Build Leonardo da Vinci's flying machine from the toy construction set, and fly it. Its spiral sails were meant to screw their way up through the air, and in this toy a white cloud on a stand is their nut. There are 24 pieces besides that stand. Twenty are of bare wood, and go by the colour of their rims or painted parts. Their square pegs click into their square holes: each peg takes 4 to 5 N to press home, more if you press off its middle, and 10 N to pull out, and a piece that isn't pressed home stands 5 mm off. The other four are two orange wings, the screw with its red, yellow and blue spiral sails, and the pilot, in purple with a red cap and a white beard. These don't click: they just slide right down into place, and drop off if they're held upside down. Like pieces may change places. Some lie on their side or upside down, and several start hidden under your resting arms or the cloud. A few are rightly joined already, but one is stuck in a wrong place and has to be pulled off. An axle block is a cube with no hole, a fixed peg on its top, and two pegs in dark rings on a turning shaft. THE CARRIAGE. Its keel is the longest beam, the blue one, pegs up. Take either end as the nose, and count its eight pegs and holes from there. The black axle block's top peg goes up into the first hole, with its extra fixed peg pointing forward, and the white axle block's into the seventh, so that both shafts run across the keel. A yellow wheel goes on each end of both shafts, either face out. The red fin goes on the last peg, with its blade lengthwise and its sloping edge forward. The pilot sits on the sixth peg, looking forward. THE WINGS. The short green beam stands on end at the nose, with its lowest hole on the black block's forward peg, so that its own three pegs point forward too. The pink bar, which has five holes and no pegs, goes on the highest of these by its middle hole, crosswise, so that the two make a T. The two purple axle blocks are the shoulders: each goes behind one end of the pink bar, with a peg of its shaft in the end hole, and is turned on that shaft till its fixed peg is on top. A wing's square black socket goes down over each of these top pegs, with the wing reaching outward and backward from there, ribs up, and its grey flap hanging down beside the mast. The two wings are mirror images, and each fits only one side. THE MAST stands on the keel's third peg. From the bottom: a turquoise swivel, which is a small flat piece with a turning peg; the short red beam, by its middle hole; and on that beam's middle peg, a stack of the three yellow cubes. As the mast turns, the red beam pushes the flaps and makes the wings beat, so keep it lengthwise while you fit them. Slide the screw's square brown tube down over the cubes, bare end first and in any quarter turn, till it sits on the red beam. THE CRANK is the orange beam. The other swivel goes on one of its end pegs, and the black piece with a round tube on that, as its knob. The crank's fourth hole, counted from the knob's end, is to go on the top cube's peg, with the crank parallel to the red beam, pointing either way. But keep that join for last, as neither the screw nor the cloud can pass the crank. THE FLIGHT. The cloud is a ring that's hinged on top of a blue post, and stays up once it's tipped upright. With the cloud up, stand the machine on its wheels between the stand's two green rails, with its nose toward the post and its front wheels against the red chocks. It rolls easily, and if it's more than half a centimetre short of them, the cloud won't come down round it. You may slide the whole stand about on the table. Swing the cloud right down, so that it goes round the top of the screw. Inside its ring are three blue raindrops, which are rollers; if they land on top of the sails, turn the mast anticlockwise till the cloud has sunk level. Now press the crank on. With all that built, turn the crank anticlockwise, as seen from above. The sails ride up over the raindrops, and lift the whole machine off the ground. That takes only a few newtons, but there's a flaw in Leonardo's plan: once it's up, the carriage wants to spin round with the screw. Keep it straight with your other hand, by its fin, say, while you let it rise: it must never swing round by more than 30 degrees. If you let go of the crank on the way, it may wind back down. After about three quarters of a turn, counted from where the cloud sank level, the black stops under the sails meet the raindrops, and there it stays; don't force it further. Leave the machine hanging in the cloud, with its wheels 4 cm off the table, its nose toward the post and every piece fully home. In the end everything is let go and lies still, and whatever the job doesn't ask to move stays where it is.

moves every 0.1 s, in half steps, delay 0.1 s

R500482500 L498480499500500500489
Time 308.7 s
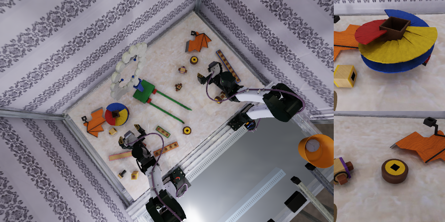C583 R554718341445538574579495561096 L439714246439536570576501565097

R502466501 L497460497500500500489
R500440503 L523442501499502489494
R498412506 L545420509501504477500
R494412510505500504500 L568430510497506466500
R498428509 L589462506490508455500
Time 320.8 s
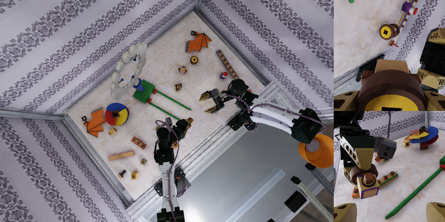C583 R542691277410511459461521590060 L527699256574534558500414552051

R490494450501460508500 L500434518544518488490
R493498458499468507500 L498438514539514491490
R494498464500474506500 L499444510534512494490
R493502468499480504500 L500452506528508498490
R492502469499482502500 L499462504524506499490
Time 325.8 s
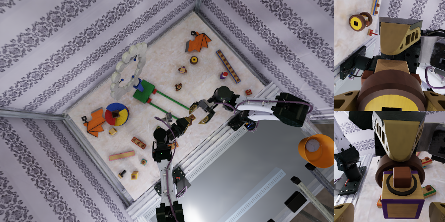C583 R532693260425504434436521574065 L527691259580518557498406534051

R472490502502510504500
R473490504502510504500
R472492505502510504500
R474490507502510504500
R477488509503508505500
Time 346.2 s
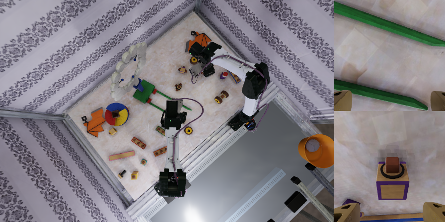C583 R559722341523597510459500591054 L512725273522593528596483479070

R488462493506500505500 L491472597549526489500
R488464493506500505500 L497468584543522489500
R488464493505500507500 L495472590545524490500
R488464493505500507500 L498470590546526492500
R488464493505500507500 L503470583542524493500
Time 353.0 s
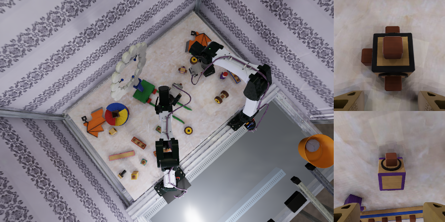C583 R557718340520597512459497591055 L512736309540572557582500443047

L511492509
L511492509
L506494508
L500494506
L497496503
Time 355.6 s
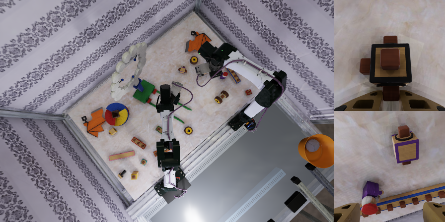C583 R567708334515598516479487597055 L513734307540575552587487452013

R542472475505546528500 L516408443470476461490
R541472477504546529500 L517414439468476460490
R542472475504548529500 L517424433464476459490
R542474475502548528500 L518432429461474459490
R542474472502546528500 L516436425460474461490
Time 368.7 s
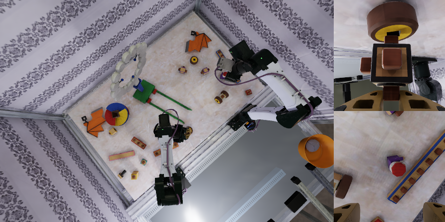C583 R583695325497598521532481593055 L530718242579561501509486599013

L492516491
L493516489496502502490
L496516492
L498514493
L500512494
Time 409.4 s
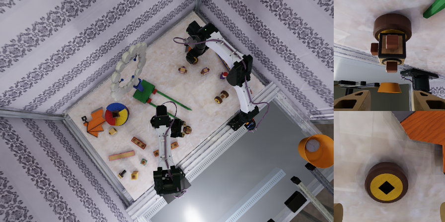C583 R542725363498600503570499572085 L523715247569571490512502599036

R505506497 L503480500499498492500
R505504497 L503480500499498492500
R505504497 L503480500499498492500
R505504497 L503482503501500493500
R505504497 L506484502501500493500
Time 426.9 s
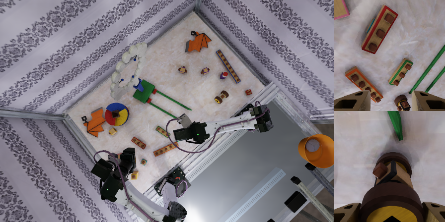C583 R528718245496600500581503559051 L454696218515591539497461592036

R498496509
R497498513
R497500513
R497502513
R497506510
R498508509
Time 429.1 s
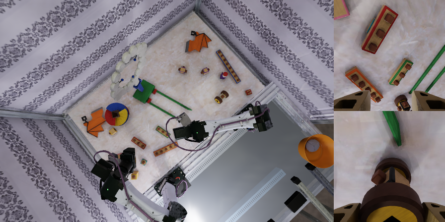C583 R528719247496600500582503557051 L454696218515591539497461592036

R500510503
R500510503
R500510503
R500508503
R500510503
R500510503
R500508503
R500508503
R500508503
R500510503
R500508503
R500508503
R500508503
R500508503
R500502503
R500496503
R499486502
R502474501
R505476494
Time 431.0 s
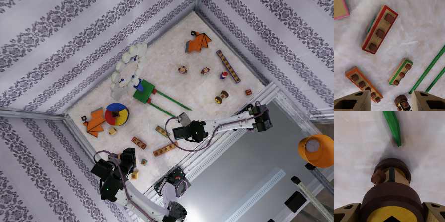C583 R528720247497600500581502558051 L454696218515591539497461592036

R510478488
R512482486
R510484488
R507488495
R507490501
R507490501
R506494500
R507496498
R507500498
R507502498
R504502498
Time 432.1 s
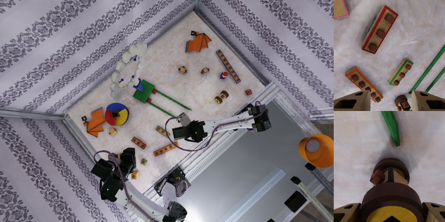C583 R528719247498600501581501558051 L454696218515591539497461592036

R503504497
R503506497
R503510497
R503510497
R504510498
R504510498
R504510498
R504510498
R504510498
R504510498
R504510498
R504504498
R505498497
R505484497
R505468497
R505472488499506502490
R505478481499510502490
R505480481499508502490
R504482483499508502490
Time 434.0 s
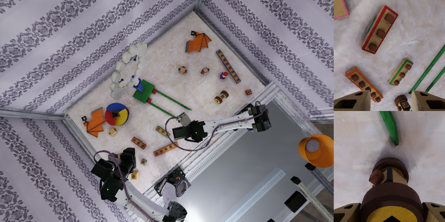C583 R528719247499600501582501557051 L454696218515591539497461592036

R503486490
R501488496
R501490496
R501492496
R501496496
R501498496
R502500494
R502502494
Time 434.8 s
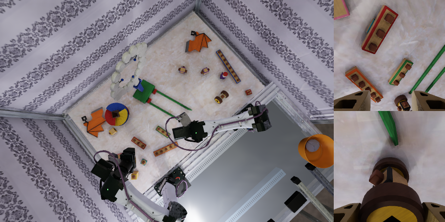C583 R528719247499600501583501555051 L454696218515591539497461592036

R501504493
R501506493
R501508493
R502508494
R502510494
R504510493
R504508493
R504510493
R502508494
R502508494
R502508494
R504502493
R504496493
R504482493
R504468493
R506472484
R506478477
R508482478
R506484477
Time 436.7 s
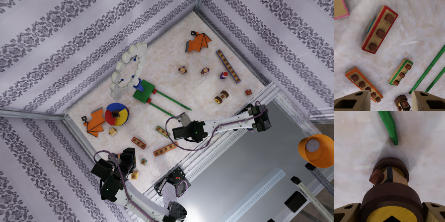C583 R528719247499600501583501555051 L454696218515591539497461592036

R504486485
R504490495
R503490497
R501492498
R503496497
R503498497
R502502494
R502502494
R500502494
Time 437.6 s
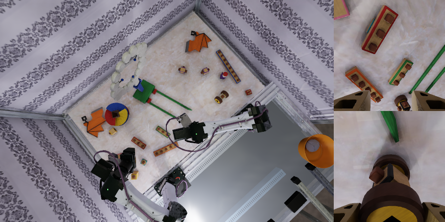C583 R529720246499600501583501555051 L454696218515591539497461592036

R500504494
R501506493
R501504493
R501502493
R500500494
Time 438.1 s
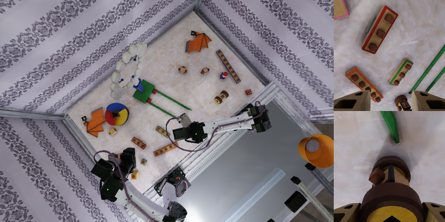C583 R529721246499600501583501555051 L454696218515591539497461592036

R500498494
R502498494
R502498494
R502498494
R501498493
R501498493
R501498496
R501498496
R501498496
R501498496
R501498496
R501498496
R501498496
R500496497
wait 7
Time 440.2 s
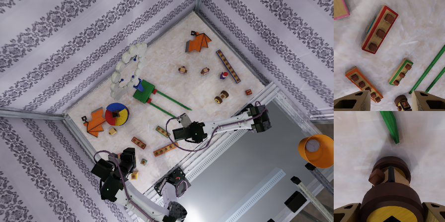C583 R529721246499600501584501554051 L454696218515591539497461592036

hold
R504508501498502496490
R510518503498504490490
R515530504499502486490
R519540503501502483490
R523548504503502481490
R526558506502502478490
R526554506502500478490
R526548506501500480490
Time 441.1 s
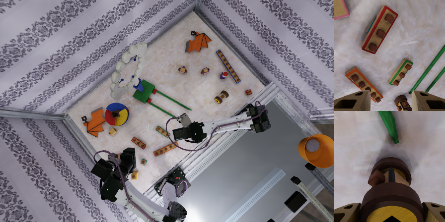C583 R529722246499600501585500553051 L454696218515591539497461592036

R519532503500500484490
R510516501498500490490
R506506500498500493490
R500496497497500497490
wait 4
R501480498 L517502514497508510535
R501462498 L534504528495516522535
R501442514484504497490 L550506540495522535518
R500424531473510498490 L554504545497522541500
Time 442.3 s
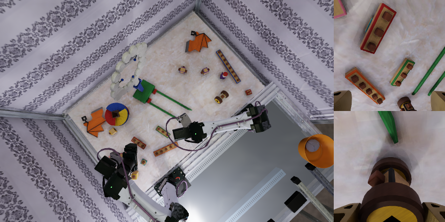C583 R529721246499600500585501553051 L458696220512592537505462592070

R505424554463516498490 L547504547503516547500
R508422562459518502490 L538506551507512548500
R511426556454516508490 L537506555514510548500
R510430550453512513490 L534502560521506549500
R509440549455512517490 L534498565531504547500
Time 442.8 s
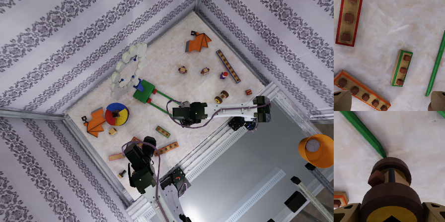C583 R527712261495597478594512533051 L474699229494592539534465587070

R511450549455512520490 L535492571539500543500
R511458549456512521490 L535486574549496538500
R504458548457512526490 L537482578554494535500
R496456549460512535490 L535478579559490526500
R492456550462512542490 L537472583564486520500
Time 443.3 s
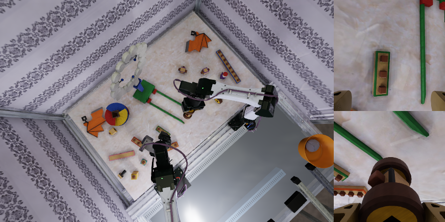C583 R530709276482589458596524511051 L488703238481579558549456576070

R488454552466510547490 L537468583568482513500
R484452557468510551490 L540462583570482507500
R481452560471510554490 L541456582574480499500
R480454561474510556490 L540454580573478494500
R479454563477508559490 L542458577571476487500
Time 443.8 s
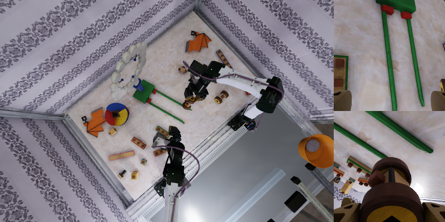C583 R530706291458575448590543490051 L499705249476557579549437560070

R479456563478508560490 L543458573569476483500
R478458557482504558490 L543454570570474478500
R480466549485502552490 L541452566570474475500
R481474526488496539490 L539452562570472470500
R482482509491494529490 L539452556568472466500
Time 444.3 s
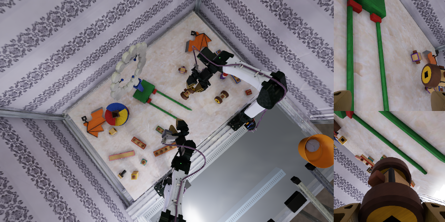C583 R529702303438559448576561478051 L508706259473537589540420545070

R484482497495492522490 L538452551565472463500
R487484497495494519490 L538450548565472460500
R490486497494494516490 L538446551563472459500
R490488497496494515490 L542444553564472457500
R490488497496494515490 L540448549561472455500
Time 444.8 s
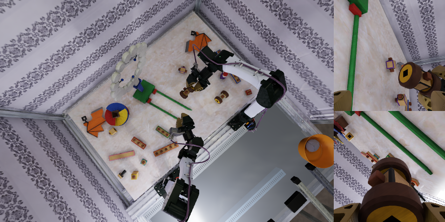C583 R529701304436555447573564477051 L516707268466517592521406525070

R490488497496494515490 L538456545559474455500
R490488497496494515490 L533464541554474454500
R491488498496494515490 L533472538551474454500
R491490498497494513490 L533480535547474456500
R491490498497496513490 L533486535544474456500
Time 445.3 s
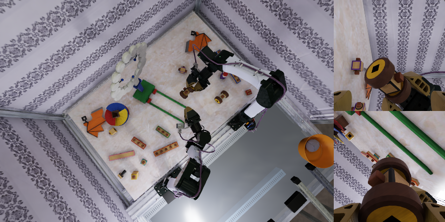C583 R529701304435554447573564478051 L524703279455499589497400498070

R491488498495496512490 L531492534542474457500
R491488498495496512490 L527496533538474458500
R491488498495496512490 L519502518527482468500
R490488497495496512490 L514508517523482472500
R491486498495496512490 L511512517519484474500
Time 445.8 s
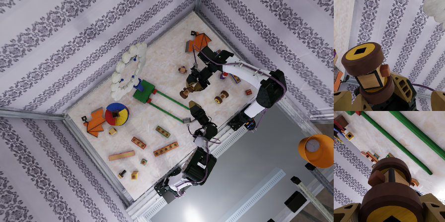C583 R529701304435554447573565478051 L528700286441492581477406474070

R491488498495496512490 L515516523519484477500
R491488498495496512490 L511518515513488482500
R491488498495496512490 L505520512507492488500
R491486498495496512490 L501518511505494491500
R491488498495496512490 L500518516505494494500
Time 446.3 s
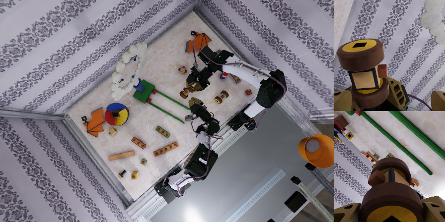C583 R528701303435554446573565478051 L529699289434491575468413462070

R491488498495496512490 L500522518501496496500
R491490498497496510490 L497526519500496497500
R493490499497496510490 L496524515
R493492499497496510490 L497526513
R493492499497496510490 L502528510
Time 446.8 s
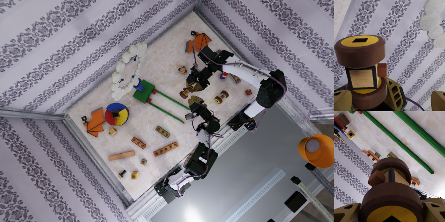C583 R528701303435553446572565477051 L528698291433491573466416458070

R493492499497496510490 L502530510495498503500
R493492499497496510490 L504528508495498503500
R492492501498496509490 L504528508495498503500
R493492502498496509490 L502524507495498503500
R493492502499498507490 L502524507495498503500
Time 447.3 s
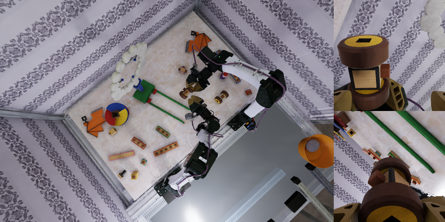C583 R528701303435552445572566477051 L528699291433491573466416458070

R493490502499498507490 L502524507495498503500
R496490502499498507490 L502524507495498503500
R494490500499498507490 L502524507495498503500
R496490502499498507490 L500522506495498503500
R496490502499498507490 L499514504
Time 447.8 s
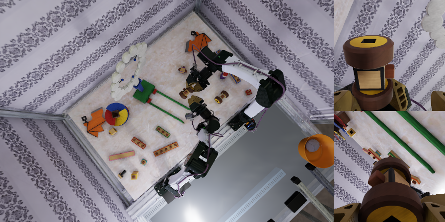C583 R528701303435552445571566477051 L529701292432491573466415459070

R495490503499498507490 L500506503
R496490502499498507490
R495490503499498507490
R495490503499498507490
R495492503
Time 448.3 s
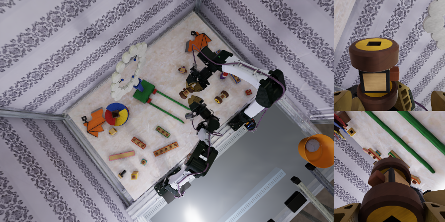C583 R528701303435551445571567478051 L529702292432491573467415459070

R496492502
R495492503
R495492503
R495492503
R495492503
R496492502
R495492503
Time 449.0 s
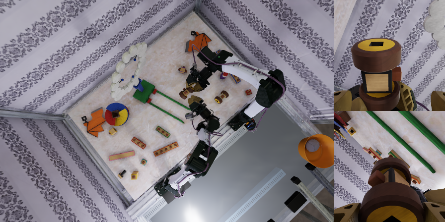C583 R528701303434551444571567478051 L529702292432492573467415460070

R497492503
R496492505
R496494505
R496494505
R496494505
R496494505
R496492505
R497494503
R497494503
R497494503
R496494505
R496494505
R497494503
R497494503
R497494503
R497494503 L493504518500500500507
R497494503 L489510532497500500507
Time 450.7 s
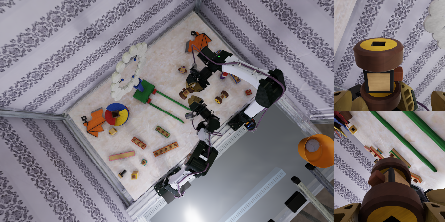C583 R528700303434550444570568477051 L529702292432492573467415460072

R497494503 L485514540
R497494503 L480512536
R497494503 L484508531
R497496503 L491504526501508498500
L495500525504510498500
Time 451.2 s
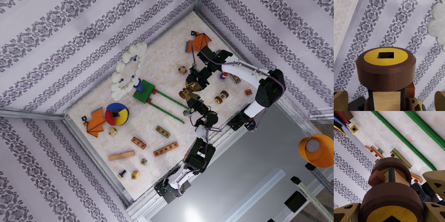C583 R527700303434549444570568478051 L524703298429493571470413461076

L499500520504510498500
L496498520504508498500
L496498520504508498500
L494498523505508497500
L495498519505508497500
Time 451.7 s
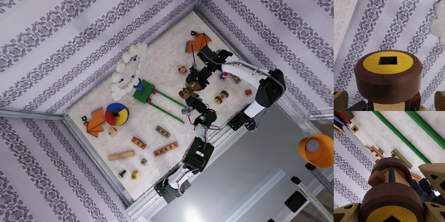C583 R527700303433549444569569478051 L523703300430493571470413462076

L500500516505508497500
L504500511504506495500
L505500509504506495500
L506500508505506497500
L505498507505506497500
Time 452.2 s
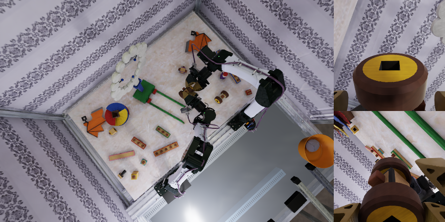C583 R527700303433549444569569478051 L522704301430493571470412462076

L505496507505506497500
L505496507505506497500
L505496507505506497500
L505494507505506497500
L505496507505506497500
L505496507505506497500
L505496507505506497500
L505496507505506497500
L505496507505506497500
L503496505505506497500
L502496504504504498500
L500496503
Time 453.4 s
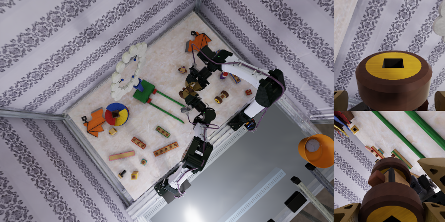C583 R527700303433549444569569478051 L523704302432493573469413462076

hold
hold
hold
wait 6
L498494499504500498480
L496492499503500500480
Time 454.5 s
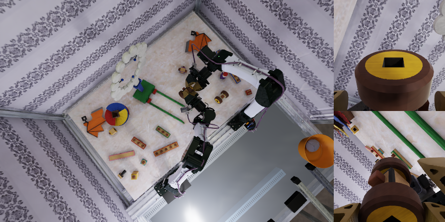C583 R527700303433549444569569478051 L522703302432493573468413462072

L494490498503498500489
L493490496
L494490498
L495492496
L497492497
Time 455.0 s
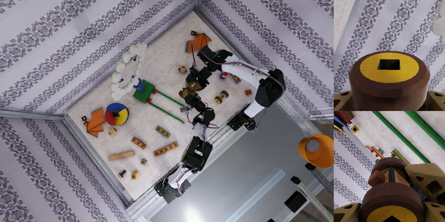C583 R527700303433549444569569478051 L522703302432492573468414460057

L498492496
L498492496
L498492496
L498492496
L498492496
L498492496
L498492496
L498492496
L498494496
L498494496
L498492496
L498494496
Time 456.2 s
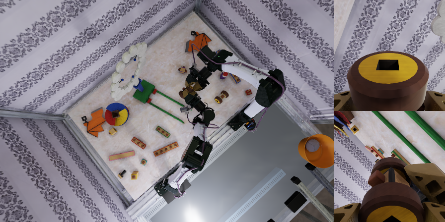C583 R527700303433549444569569478051 L522703302432492573468414461057

L498494496
L498494496
L498494496
L498494496
L500494497
L498492499
L498492499
L498492499
L498492499
L498490499
L498492499
L498492499
L498492499503500500460
L498492499503500500460
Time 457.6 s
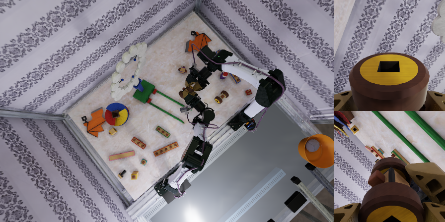C583 R527700303434550444570568478051 L521703302432492573468414460050

R500496497 L500496500499500502460
L500498500500500500460
L500498500500500500460
hold
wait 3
R501498498500500500525
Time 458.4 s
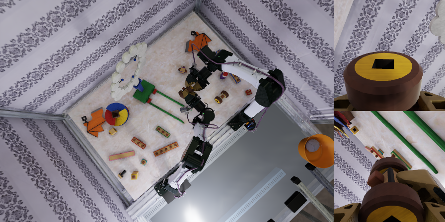C583 R527700304433549444569568478051 L521702302432491572468414460042

R501500498500500500525
R501498498500500500523
hold
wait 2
R515492510 L491496489491502511490
R529482522 L481494476480506520490
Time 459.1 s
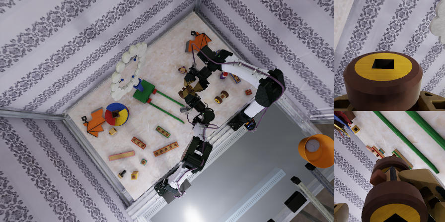C583 R527699304433549444569569478075 L521703301432492572469413461042

R549482541514504493500 L473492467474508528490
R563492553523506488500 L470486470473510529490
R560506540521504484500 L481486482479510525490
R565510541530502480500 L486492483478512523490
R569508548535500480500 L487498481474512525490
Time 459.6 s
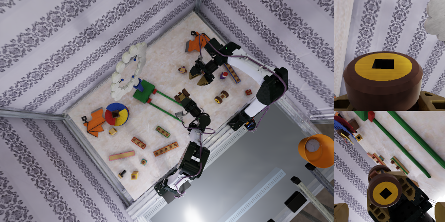C583 R534697313431553451568571481075 L515701295435493576481405475042

R568506547535500480500 L487502481475512523490
R573508550538500477500 L484500482474510525490
R575510550537498474500 L484504482473512527490
R574510549536496476500 L484506482473510527490
R577512554536494473500 L484506482470510527490
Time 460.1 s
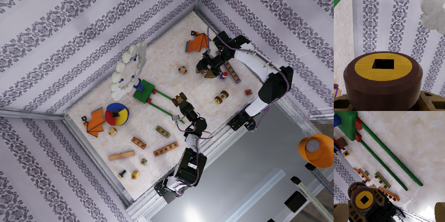C583 R546700325436568465574567494075 L511700289440496580495400492042

R579518556536492470500 L483506480470512527490
R576522553533492470500 L484508479470512527490
R579530556530490468500 L482508477470510527490
R582538558528490463500 L484510479470510527490
R577540557525488464500 L484512479470510527490
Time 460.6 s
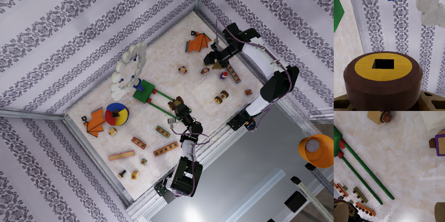C583 R556700336443579478580560509075 L507698284444500583508400506042

R577548557522486461500 L482512477468510525490
R580550557519486459500 L479512475467512527490
R577548554518486460500 L481512476468510525490
R580548554519484459500 L479512475468510525490
R581550555518482457500 L481514476467512527490
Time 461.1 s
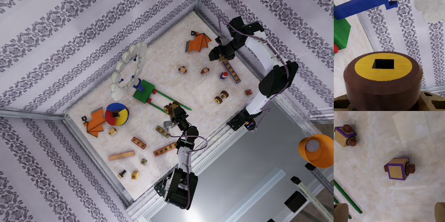C583 R567706348457590488587545522075 L502697279448506585523405521042

R577546551516484459500 L481518476468510525490
R578552553513482456500 L479518475465510526490
R581554555514480455500 L479518472464512527490
R576550553512482458500 L481518473467510524490
R577558551512480458500 L477518468464510524490
